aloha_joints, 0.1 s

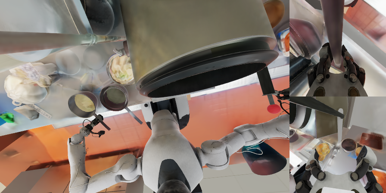R joints -102 -33 158 -91 16 -48 79, 353 -549 402, 84 48 -27, 49 -87 -1, 121. L joints 77 17 -23 -87 127 27 49, 167 526 76, 10 -49 -86, -47 74 -48, 20. Camera 641 -74 956, -39 18 -90, -28 -96 -7
[1.338, 0.305, -0.401, -1.524, 2.220, 0.466, 0.846, 0.17, -1.784, -0.581, 2.758, -1.586, 0.287, -0.838, 1.385, 1.00]

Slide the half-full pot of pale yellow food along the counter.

[1.336, 0.324, -0.401, -1.536, 2.208, 0.467, 0.852, 0.00, -1.784, -0.581, 2.758, -1.586, 0.287, -0.838, 1.385, 1.00]
